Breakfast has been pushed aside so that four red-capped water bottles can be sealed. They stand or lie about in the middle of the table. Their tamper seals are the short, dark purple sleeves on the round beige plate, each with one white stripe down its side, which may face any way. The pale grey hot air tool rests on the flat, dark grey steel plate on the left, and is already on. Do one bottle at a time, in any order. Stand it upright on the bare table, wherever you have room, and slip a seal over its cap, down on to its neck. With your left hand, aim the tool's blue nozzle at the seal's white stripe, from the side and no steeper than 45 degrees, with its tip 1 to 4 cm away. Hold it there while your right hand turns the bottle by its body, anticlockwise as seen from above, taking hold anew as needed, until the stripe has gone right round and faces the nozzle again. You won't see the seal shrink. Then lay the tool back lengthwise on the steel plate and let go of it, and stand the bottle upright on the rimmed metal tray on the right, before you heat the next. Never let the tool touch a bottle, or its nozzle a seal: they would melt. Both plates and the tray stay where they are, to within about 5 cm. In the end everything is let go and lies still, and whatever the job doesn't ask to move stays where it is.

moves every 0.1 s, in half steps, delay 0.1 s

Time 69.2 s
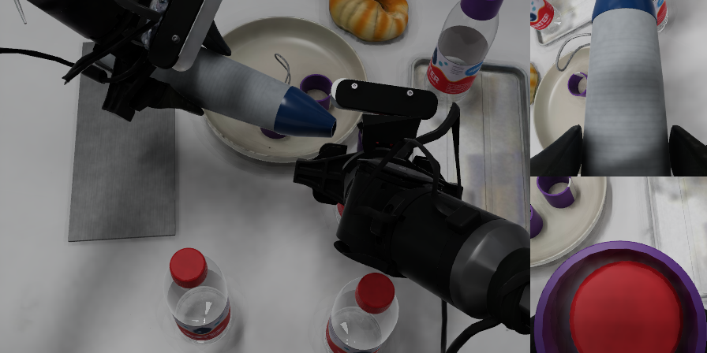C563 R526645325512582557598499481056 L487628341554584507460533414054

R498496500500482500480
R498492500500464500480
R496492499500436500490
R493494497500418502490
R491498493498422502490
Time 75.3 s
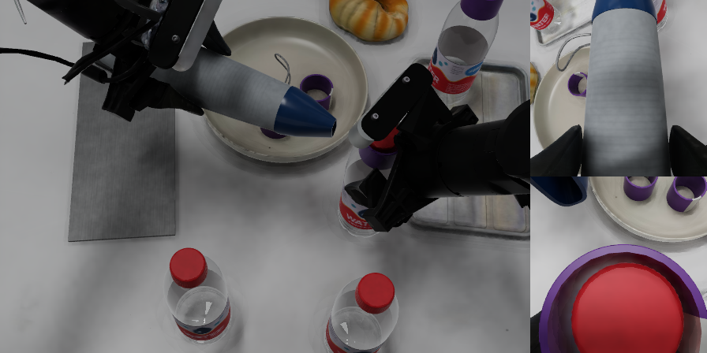C563 R525645325455583533559500581055 L487628341554584507460533414054

R490496489499418504490
R492496487499438504490
R492498487499454504490
R494498489498474502490
R496498490498486502490
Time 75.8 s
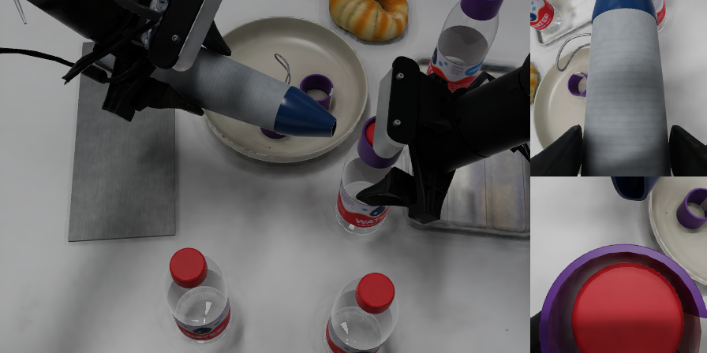C563 R524645325444582509516500599055 L487628341554584507460533414054

R497498492496494503531
R497498492496498503531
R497500496498524502522
R500500502500550502500
R501500506500586502500
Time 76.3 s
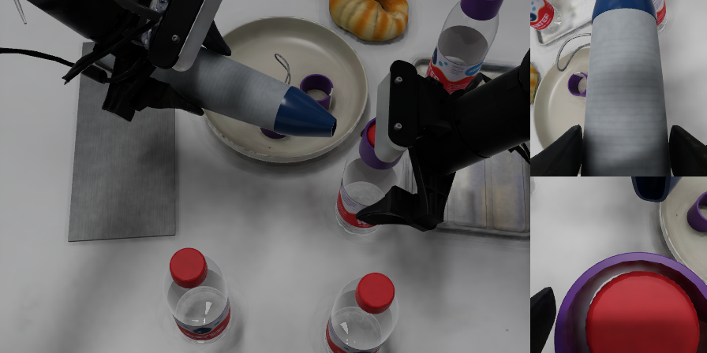C563 R524645323444582508516502599084 L487628341554584507460533414054

R502496514503610504500
R504496515503626504500
R510498513502610500500
R510494513505592503500
R511496508504576501500
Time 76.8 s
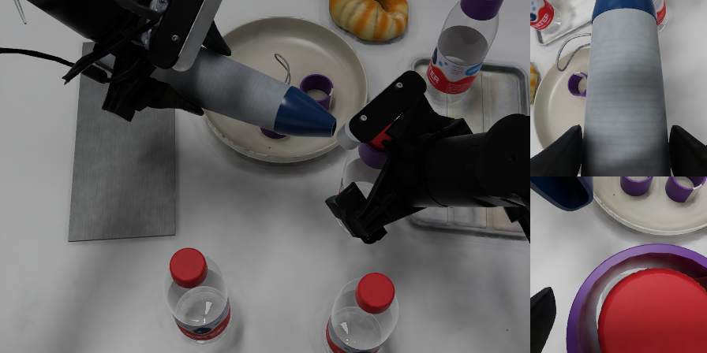C563 R524646324464584540576502565084 L487628341554584507460533414054

R508492511507568503500
R507496505504562501500
R507490507509566505500
R507492507507576505500
R511496504505586503500
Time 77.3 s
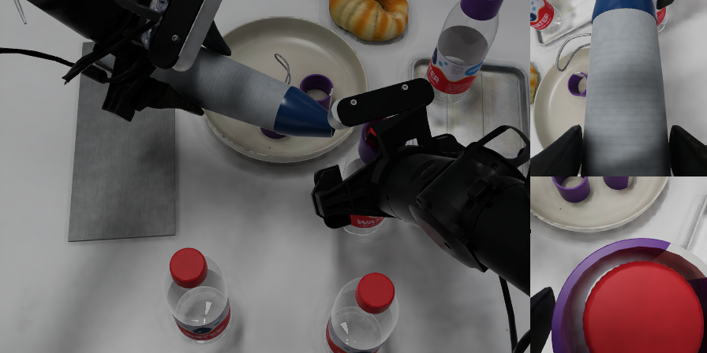C563 R525646325488583554597499524084 L487628341554584507460533414054

R509496505504574501500
R509498503504558499500
R506498501502532500500
R504500499500516500500
R504500499500506500460
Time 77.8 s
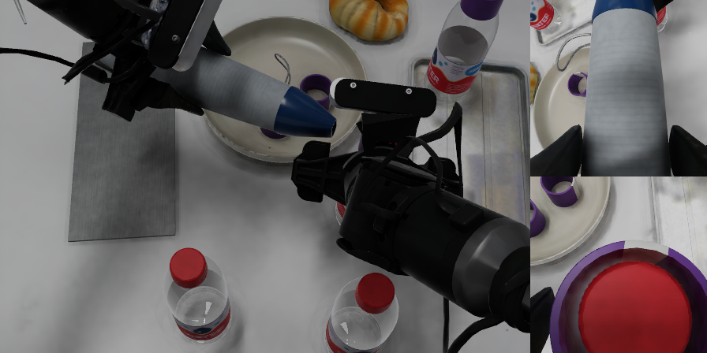C563 R526645326511582556598499483084 L487628341554584507460533414054

R502500500500502500460
R500500500500500500465
R500500500500500500481
R498496500500482500481
R498492500500466500481
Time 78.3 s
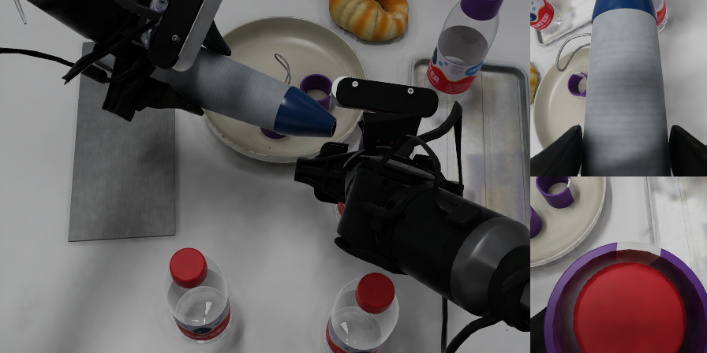C563 R526645326512582556598499482055 L487628341554584507460533414054

R496492499500438500490
R493494497500418502490
R493496493498420502490
R491494495503428504490
R491496493503436504490
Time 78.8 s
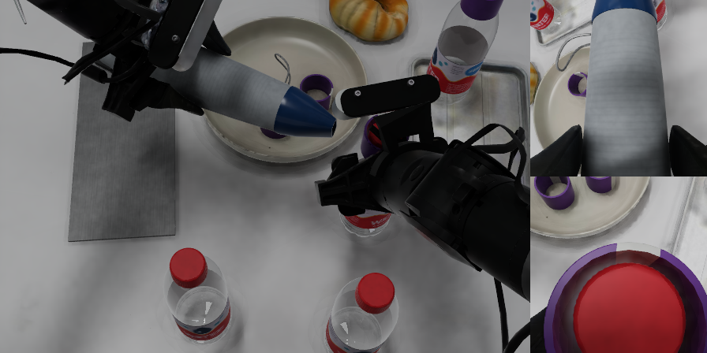C563 R526645326488584553597498524055 L487628341554584507460533414054

R489496496505440505490
R489498496503438504490
R489496496505444505490
R489496496503428506490
R489496496501416506490
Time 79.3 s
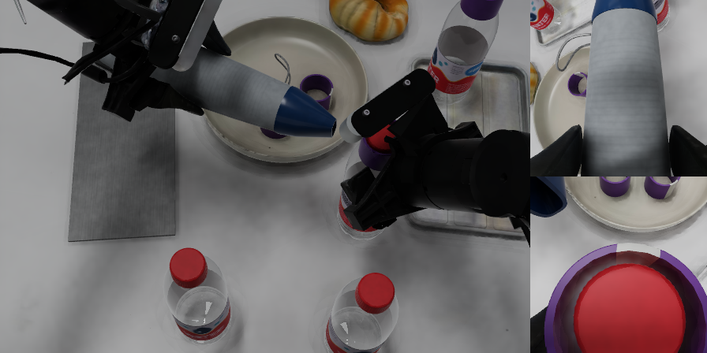C563 R525645325465583543577499564055 L487628341554584507460533414054

R489494494501404506490
R488496490501410504490
R490496487501418504490
R492496489499438504490
R494498489499452504490
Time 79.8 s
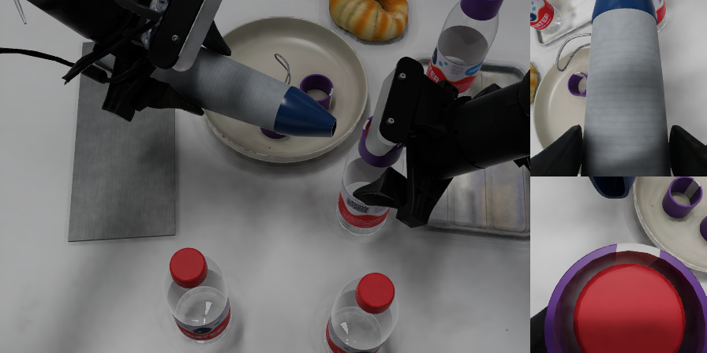C563 R524645325446582515527500596055 L487628341554584507460533414054

R496498490498474502490
R496498490496488503490
R497498492496496503531
R497498492496498503531
R497498494498498502522
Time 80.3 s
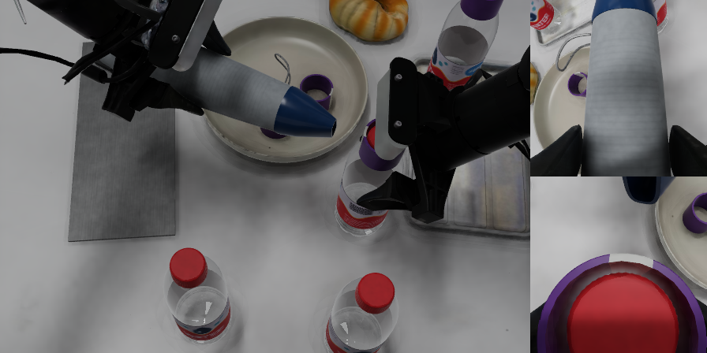C563 R524645324443582506512501599072 L487628341554584507460533414054

hold
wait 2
R500500500 L481500509
R502500502 L462502518498498500490
R500500502498500502460 L445506523496490501490
R500500500498500502460 L433510523492482503490
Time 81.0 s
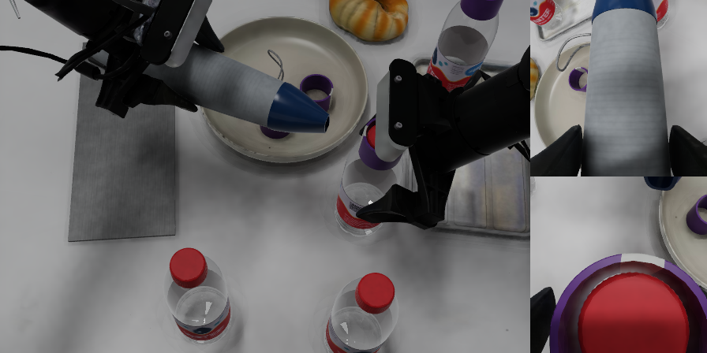C563 R524645324443582505511501599077 L484629343554584508461533414054

R500498502500502502466 L443522509485460506490
R500500500500502502480 L453530499477438508490
R496460503503500504481 L466538489475418506490
R492420503507500507481 L473542486478406503490
R504402510509506507490 L479544483483402497490
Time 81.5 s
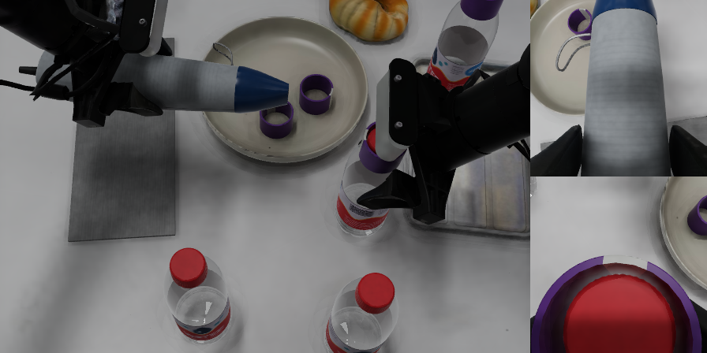C563 R524644323443582504510502599055 L473634344545588516496520402054

R513396518511512504490 L479544483489402492490
R549414551516534499490 L474546492488404490490
R579434577522554497490 L472546500488408490490
R610450590520566497490 L470542515487410492490
R629456595520572497490 L469538523487412496490
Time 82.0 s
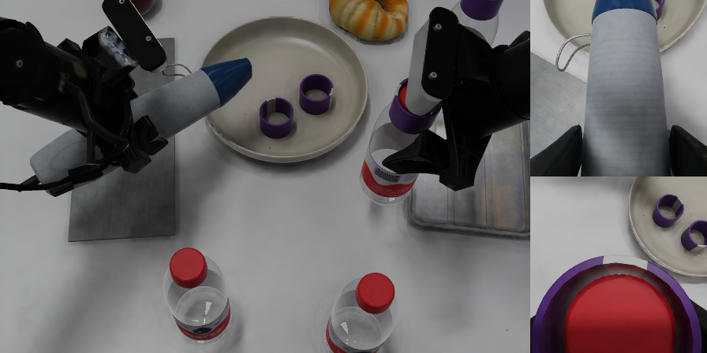C563 R531633329446582516526498597055 L468644339530590531560508420054

R632462592512568500490 L469536535491410497490
R632464588505564503490 L466540542492410499490
R616460593505558507490 L466538552500412498490
R604456593506554509490 L466536556506414497490
R579456587511548508490 L472546551510428498490
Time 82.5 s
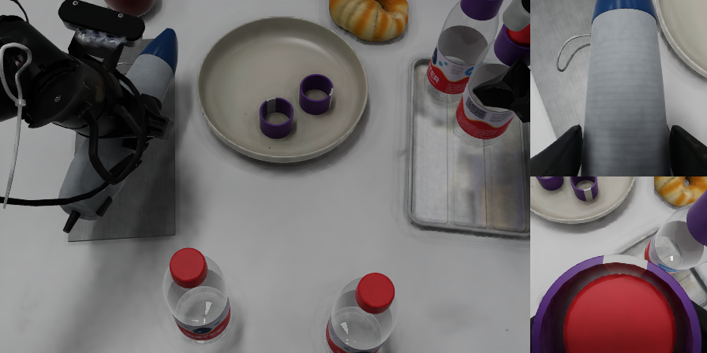C563 R557631347459583537564497576055 L461651345509592539596502474054

R559454580517542507490 L477552544510442498490
R535476557515530506490 L485558531508464501490
R523494541515520506490 L494558523506482501490
R512502526513514504490 L500550514504496501490
R507506519511510504490 L501544506
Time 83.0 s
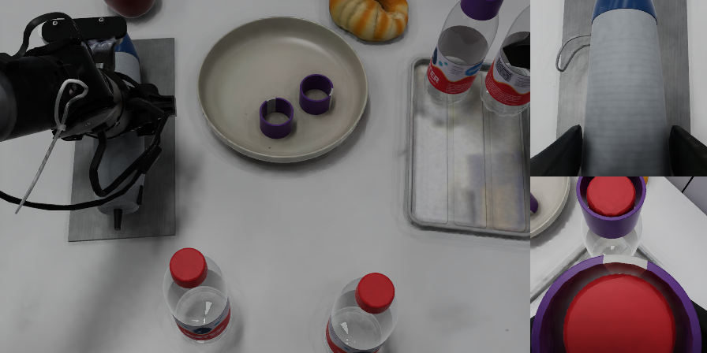C563 R566633356465582546579499562055 L457661351495590544600501509054

R505504517511508504490 L498530502
R505500517513506504490 L498518500501504504490
R505496517512506502490 L496512501501506504534
R507494517512508500490 L496510501501506504534
R509490517512508500490 L496510501499506506525
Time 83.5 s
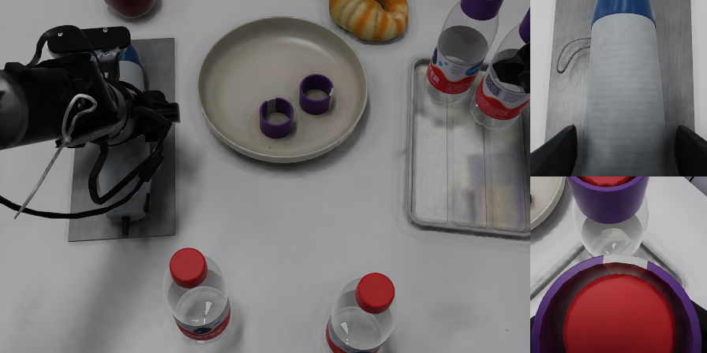C563 R566640356464581545579501561055 L458664352497589545600499509071

R507486517512506500490 L491512497499504506507
R503504506504504501490 L491496497499504506500
R501524494496500501490 L491480497497502507500
R501514496498500500524 L491458495497502507500
R502496500500500500524 L489446494495502509500
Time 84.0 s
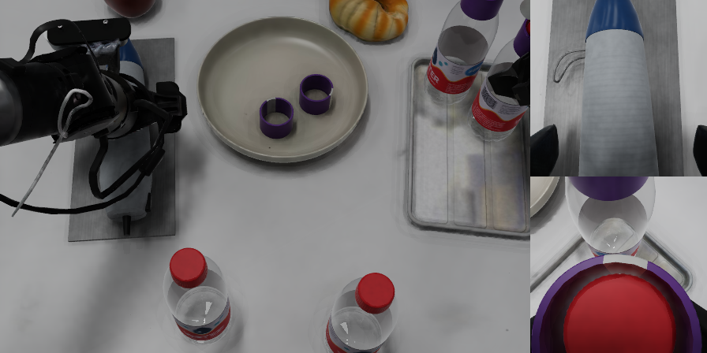C563 R566644356464582544579502561058 L459661353499588547600497508087

R502498500500500500517 L489442492495502509500
L489442492495502509500
R507480495 L489458492493502509500
R513464490 L489470492493502509500
R523438476502506500500 L491492491493504509500
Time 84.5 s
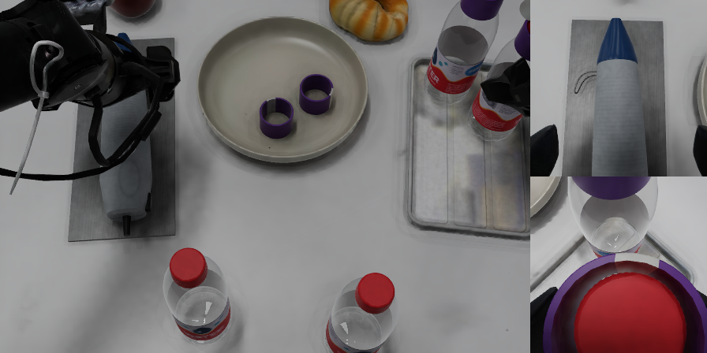C563 R566644355464582543579503562077 L458646353498588547600498508087

R533414466502510498500 L491506493495502509500
R532426458499526496500 L491514493495502507500
R529448451497538492500 L491514495495502507500
R512480449495552493500 L491514495495502507500
R500502451497558492500 L489514496495502507500
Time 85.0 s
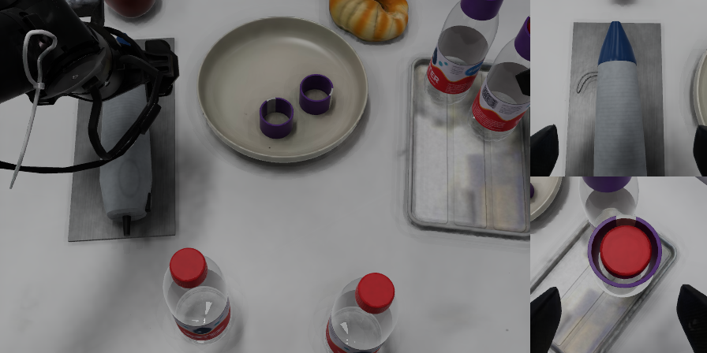C563 R570631347472584546586502551077 L459644352498588547600499508087

R467514461497554496500 L489514496495502509500
R445516470498548500500 L489514496495502509500
R412518484494540503489 L489514496495502509500
R392520493493536505489 L489514498495502507500
R384524508494530503486 L489514498495502507500
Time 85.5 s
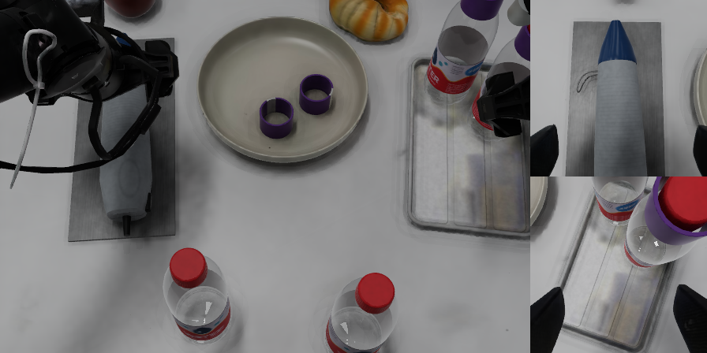C563 R559635339489588546598502520070 L459644352498589546600499508087

R382532523496528501491 L489514498497502507500
R382536545502524498492 L489516498497500507500
R380540560508522497500 L489514498497500507500
R379544564512518496500 L489516496495500507500
R378548562514516496500 L489516496495500507500
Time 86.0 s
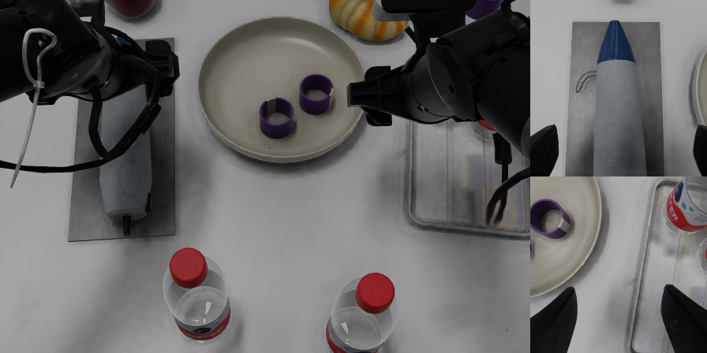C563 R533644345498589545600500504056 L459644352498589546600499507087

R381546553518514497500 L489516496495500507500
R383544543518512499500 L489516498495502507500
R403534530516508501500 L488516498497502509500
R421524523514506502500 L489514498497500507500
R448512514512504502500 L489514498497500507500
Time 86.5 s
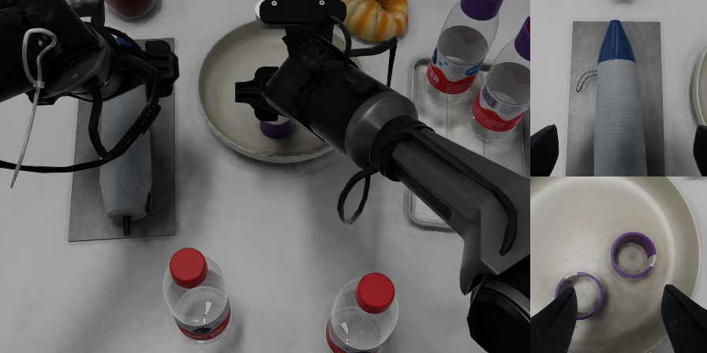C563 R509655354504585553600498496056 L459644352498589546600499507087

R467506511509504503500 L489514498497500507500
R483498507507502503500 L489514498497500507500
R491496506 L489514498497500507500
R495494505 L489514498497500507500
R495494505 L489514498497500507500
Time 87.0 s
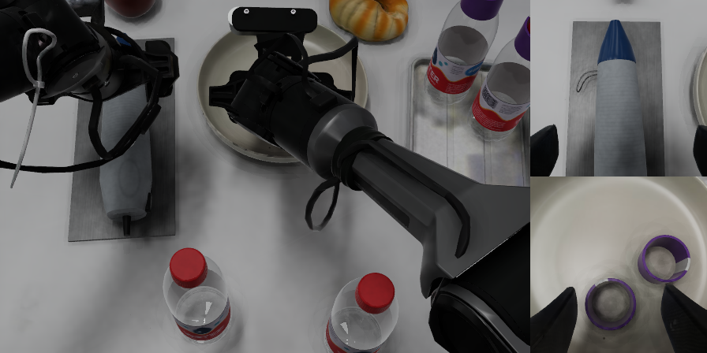C563 R504657355505583556600498494056 L459644352498589546600499507087

R495494505 L491514497497500507500
R495494505 L493514497497500505500
R495494505 L495512497
R495494505 L497510496
R494494503 L497510496
R496496503 L497510496
R496496503 L497510496
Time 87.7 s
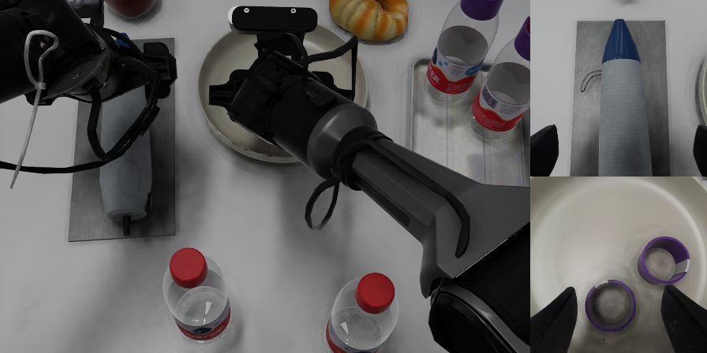C563 R504657355505583556600498494056 L458645352496589546600501507087

R496496503 L498506498
R494496503
R496496503
R496496503
R496498501
R496498501
R494496501
R496498501
R496498501
R496496503
R496496501
R496496501
R496498501
R496498503
R494512501
R492528501
R492546501
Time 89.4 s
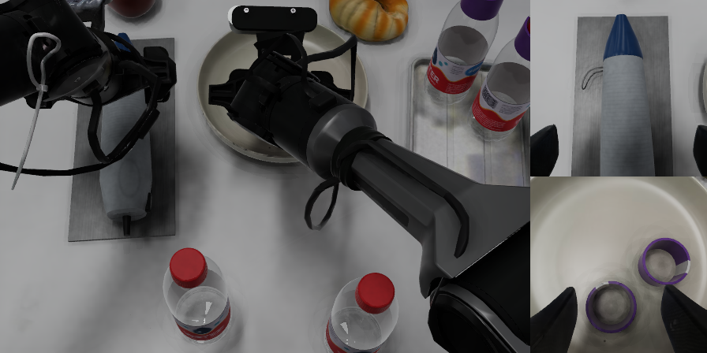C563 R504657356505582557600499494056 L457646352495589545600502507087

R492560499
R495558497
R495550495
R495530495500498500495
R495516497500498500495
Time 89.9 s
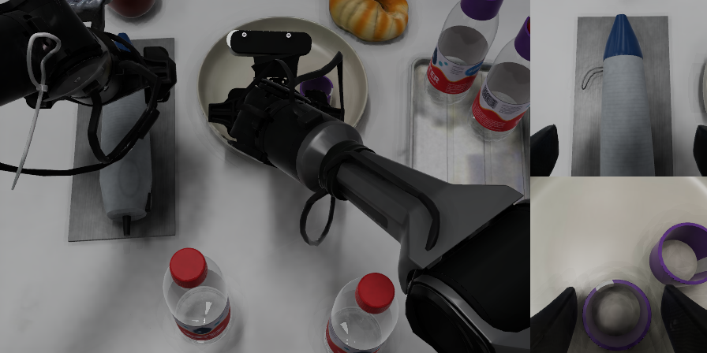C563 R503667356505582557600499494055 L457646352495589545600502507087

R497508496500498500493
R497506496498498500493
R497504496498500500493
R497504496500500500493
R497502496500500502493
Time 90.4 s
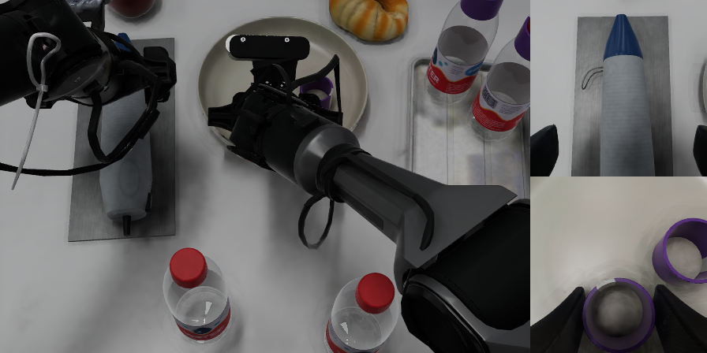C563 R503668356505582557600498494043 L457646352495589545600502507087

R499502496500500502493
R500502498500498500493
R500502498498498500495
R499502496498498500495
R500482498500498500506
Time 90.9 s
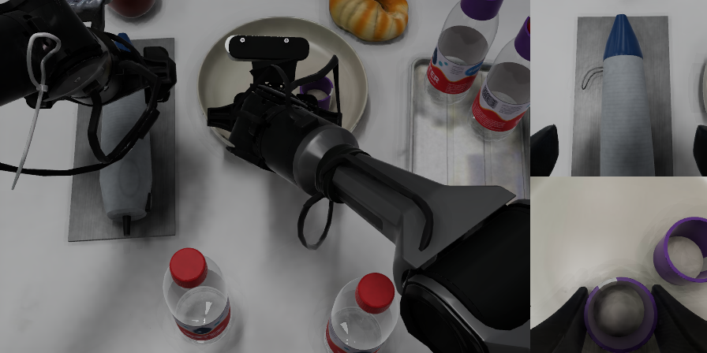C563 R503668356505582557600498494040 L457646352495589545600502507087

R500462498
R502432489
R503406483500496502500
R509394454501490504500
R515398427501482504500
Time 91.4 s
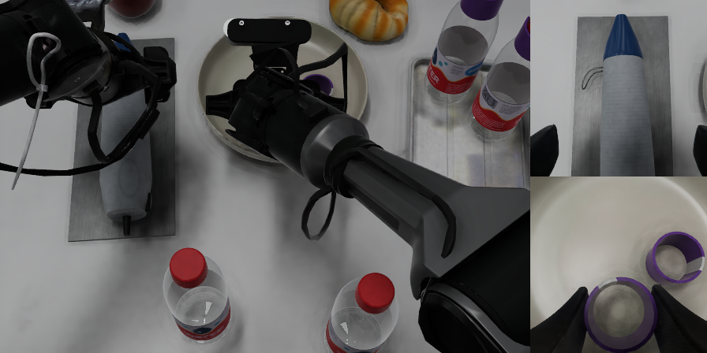C563 R503658355503582558600498496040 L457646352495589545600502507087

R522408397500478502500
R522412385501474504500
R523414377503474504500
R525414375503474506500
R528420372503474506500 L502512500
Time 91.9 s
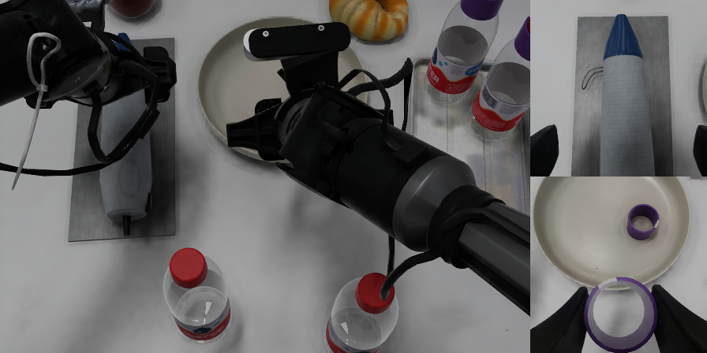C563 R508637334494581558599499511040 L457646352495589545600502507087

R532426369503474506500 L502524500
R537434366503474504500 L504542499
R543440364502474502500 L506554499500496498500
R543452374500474500500 L508560501
R540462384500474500500 L510562500
